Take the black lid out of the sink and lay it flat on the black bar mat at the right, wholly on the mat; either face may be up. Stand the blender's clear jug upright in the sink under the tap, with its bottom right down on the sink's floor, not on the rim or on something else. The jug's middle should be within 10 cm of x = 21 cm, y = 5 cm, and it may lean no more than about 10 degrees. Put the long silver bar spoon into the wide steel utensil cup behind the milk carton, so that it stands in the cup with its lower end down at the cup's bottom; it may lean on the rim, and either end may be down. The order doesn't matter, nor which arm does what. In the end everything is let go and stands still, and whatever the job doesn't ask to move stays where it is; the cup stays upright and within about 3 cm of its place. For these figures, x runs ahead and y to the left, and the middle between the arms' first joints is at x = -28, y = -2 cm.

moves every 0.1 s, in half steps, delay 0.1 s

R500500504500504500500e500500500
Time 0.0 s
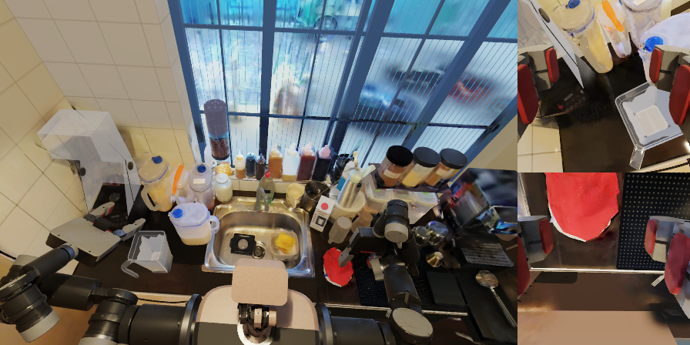C549 R607768354499600496600501494104e628714332 L379701371505562579586537465105e335682295

R501494516504512502500e500498500
R506490528506526504500e500498500
R510486541508538506500e498496500
R517482551510550507500e498496502
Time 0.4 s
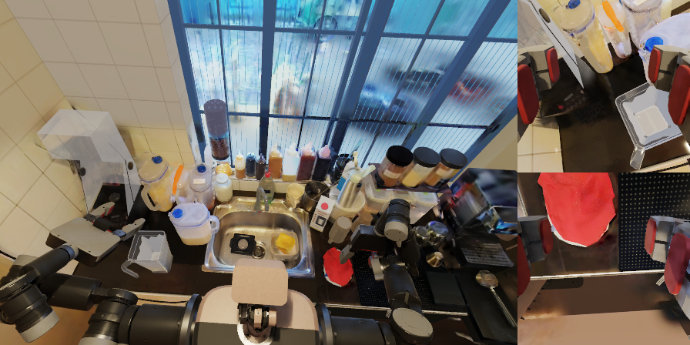C549 R608767357498600498598502481106e628714332 L379701371505562579586537465105e335682295

R523480557510560507500e498494502
R532478558511568509500e498494502
R543476558511576511500e496494502
R555478555511582511500e496494502
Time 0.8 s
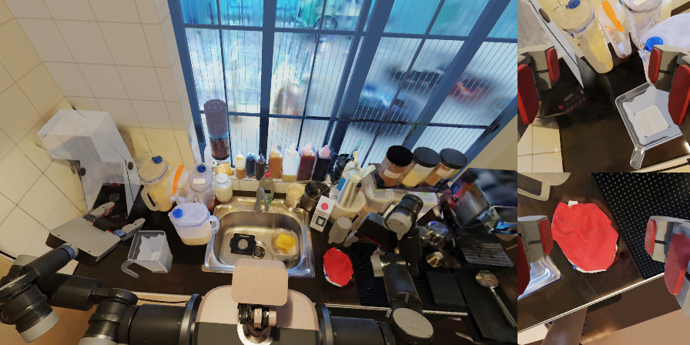C549 R615764369494600508578509438106e628713332 L379701371505562579586537465105e335682295

R563482548509586512500e496494502
R570484536507590512500e496492502
R576490524503594514500e494492502
R579496511501594514500e494492502
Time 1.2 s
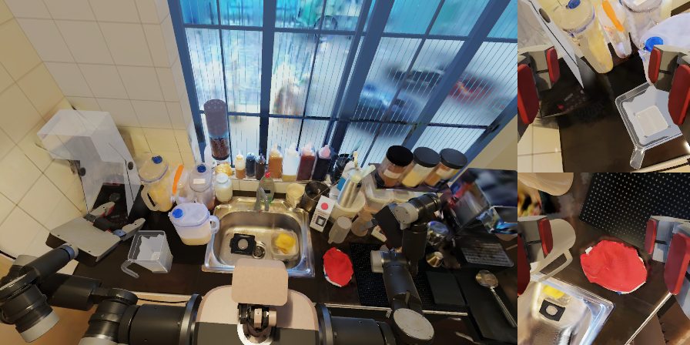C549 R629761377496598517522517404106e627712332 L379701371505562579586537465105e335682295

R578502495499592514500e492492502
R575508480495592512500e492492502
R568514466493590512500e492492504
R562518456491586511500e492492502
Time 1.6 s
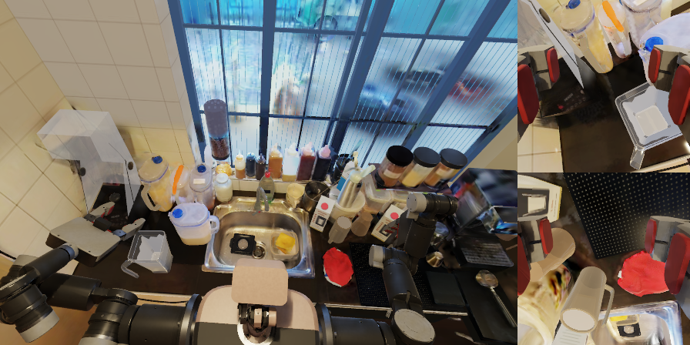C549 R646762374499599516453514413106e626710333 L379701371505562579586537465105e335682295

R551520447488582509500e492492504
R541520441486574507500e492492504
R532520438484568505500e492492504
R524520438484562505500e492492502
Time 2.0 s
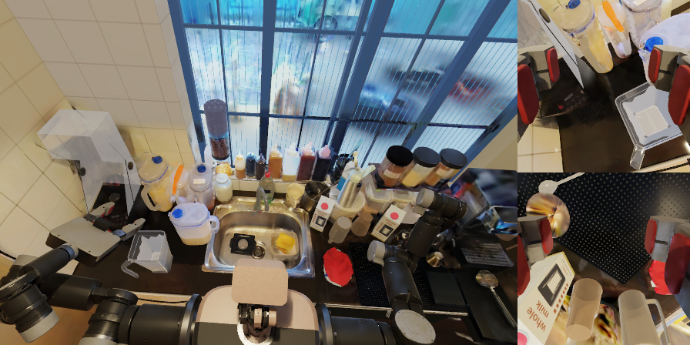C549 R657766362502600506411504455106e624709334 L379701371505562579586537465105e335682295

R515518441486554503500e492494502
R509514445486546501500e492494502
R505510454486538501500e494494502
R504506464490530501500e496492502
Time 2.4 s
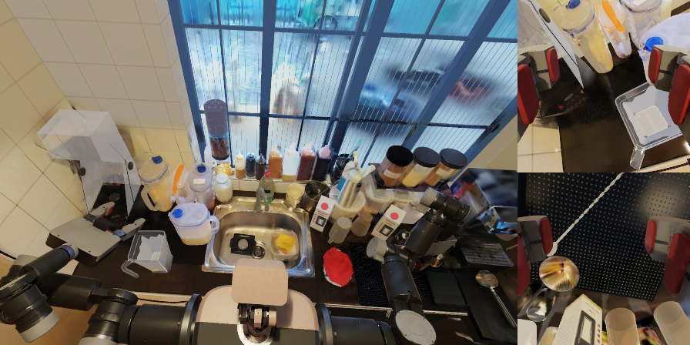C549 R661770349501600494400501492106e622709334 L379701371505562579586537465105e335682295

R500504474494520500500e496496502
R499502486496512500500e498496500
Re500496500
hold
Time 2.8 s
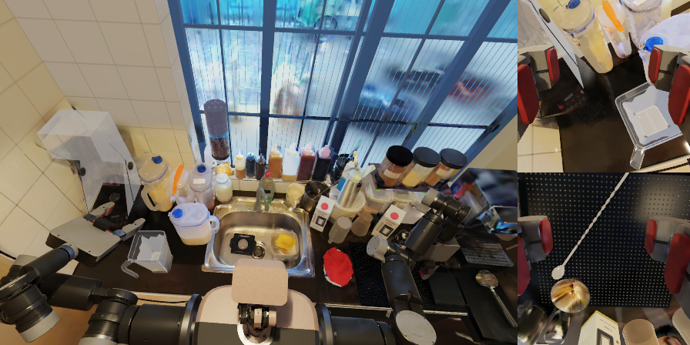C549 R661771344500599489400501506106e622708334 L379701371505562579586537465105e335682295

hold
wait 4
R500504506504502500500e496502500
R501512516512510497500e482510503
R501524522520522497500e466518506
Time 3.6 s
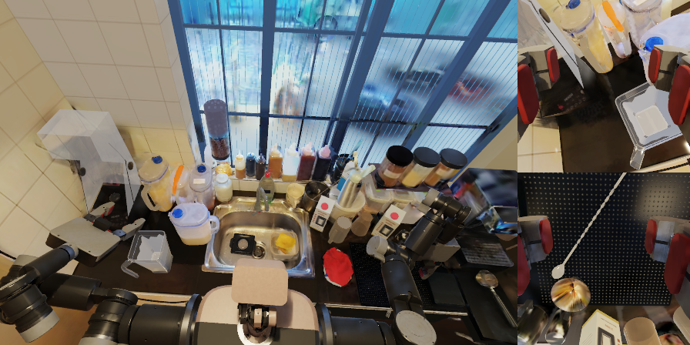C549 R661771345500600491400501508106e620709335 L379701371505562579586537465105e335682295

R497536512524532497500e450524507
R489548483520542497500e438528508
R475562443510548499500e432528504
R457568410500548504500e434524502
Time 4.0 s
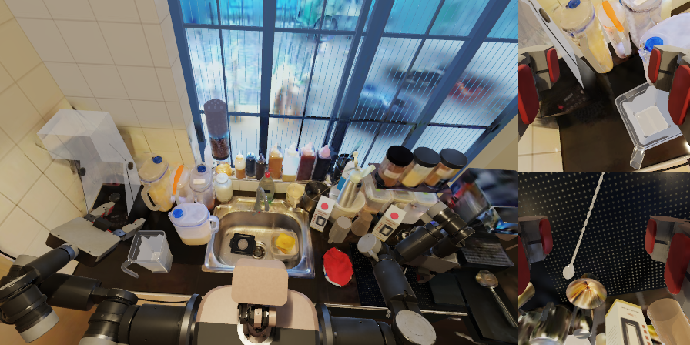C549 R661779344503600506406501534106e610713336 L379701371505562579586537465105e335682295

R441564391494546506500e440520500
R440552397490536507500e452514497
R456532430492522506500e472508498
R480512473496508502500e490502499
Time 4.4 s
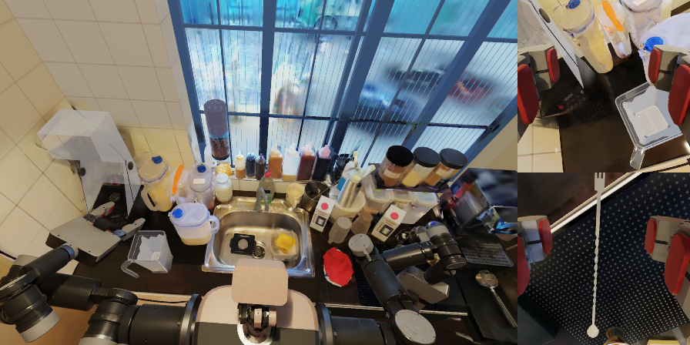C549 R650791324500600501420500560106e599717336 L379701371505562579586537465105e335682295

R498502496
hold
hold
hold
